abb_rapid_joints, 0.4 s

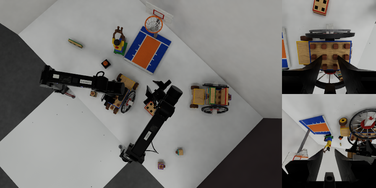R joints 12 104 113 -69 -41 112, 394 -104 240, 18 72 -67, -98 8 -19, 36. L joints -51 100 88 -64 5 22, 225 1 120, 4 -23 -97, -96 -28 2, 45. Camera 244 -179 1233, 8 7 -99, 71 -70 0
T_ROB_R: MoveAbsJ [11.6,104.4,112.6,-69.2,-41.2,111.5], vmax, fine, tool0;
T_ROB_R: g_MoveTo 35.7;
T_ROB_L: MoveAbsJ [-51.3,100.5,87.9,-64.0,5.2,22.1], vmax, fine, tool0;
T_ROB_L: g_MoveTo 45.3;

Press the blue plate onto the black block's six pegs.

T_ROB_L: MoveAbsJ [-52.1,100.7,88.6,-65.5,5.7,21.7], vmax, fine, tool0;
T_ROB_L: g_MoveTo 0.0;
